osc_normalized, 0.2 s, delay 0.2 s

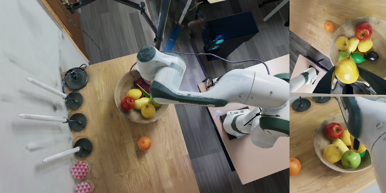R 452 -327 198, -13 24 -96, 42 -87 -27, 72. Camera 580 -165 1107, -6 -17 -98, -95 32 0

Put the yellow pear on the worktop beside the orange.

[0.000, 0.000, 0.000, 0.000, 0.000, 0.000, -0.59]
